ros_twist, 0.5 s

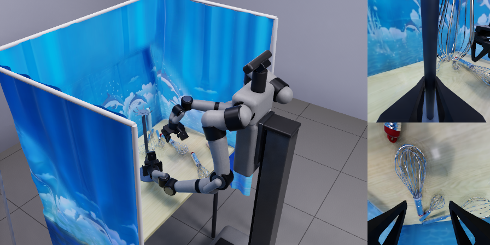R 482 -58 99, 13 -7 -99, 27 96 -3, 71. L 472 166 108, 83 -56 -1, -56 -83 3, 17. Camera -577 1290 1378, 49 -67 -56, -81 -59 0

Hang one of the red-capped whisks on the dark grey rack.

right_twist: {linear: {x: -0.002, y: -0.014, z: 0.002}, angular: {x: -0.13, y: 0.02, z: 0.01}}
right_gripper: {position: 0.073}
left_twist: {linear: {x: 0.000, y: 0.000, z: 0.000}, angular: {x: 0.00, y: 0.00, z: 0.00}}
left_gripper: {position: 0.012}
